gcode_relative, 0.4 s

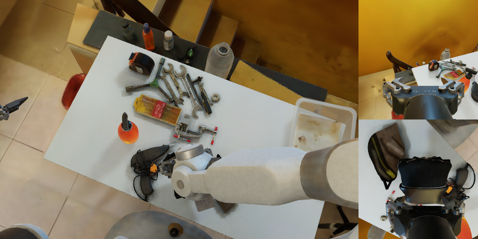R 321 47 72, 22 19 -96, -64 77 1, 95. L 305 475 273, 79 -28 -55, -34 -94 -1, 102. Camera 151 -9 1089, 26 10 -96, 37 -93 0

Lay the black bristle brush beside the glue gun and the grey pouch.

T1 G91 G1 X0.0 Y-0.4 Z-32.8 A-0.1 B0.3 C1.3 S54.3
